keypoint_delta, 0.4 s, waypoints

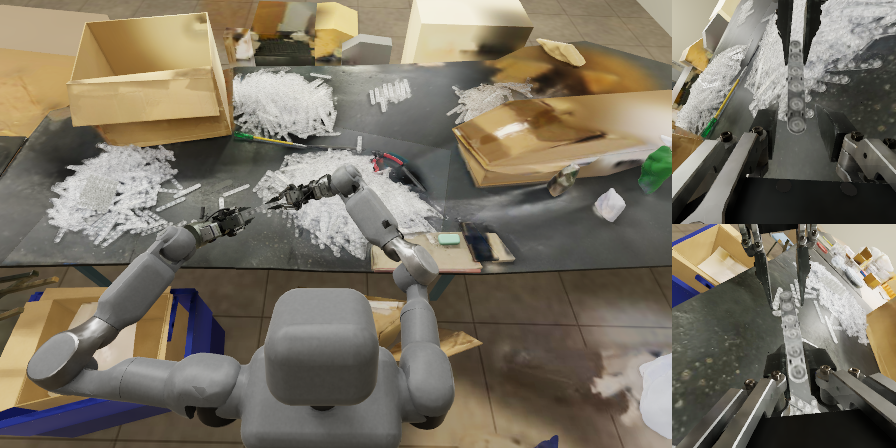R -207 988 723, -89 45 -3, -35 -65 68, 18. L -267 986 688, 50 49 71, 35 64 -68, 34. Camera 1140, 2 83 55, 100 -3 0

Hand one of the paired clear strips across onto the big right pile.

R520503505493490516505510498 L484498483495498510472497514
